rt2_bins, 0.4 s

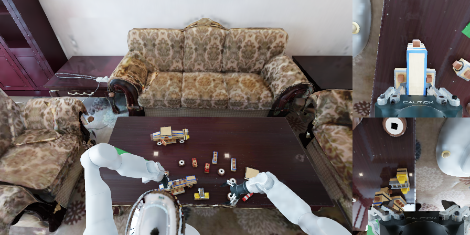R 357 -287 150, 1 71 -71, -100 1 0, 100. L 453 24 48, 10 -36 -93, 97 24 1, 31. Camera -81 -59 1262, 70 4 -71, 3 -100 -3

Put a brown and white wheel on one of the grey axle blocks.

0 128 128 128 128 128 128 0 148 118 157 138 131 84 255
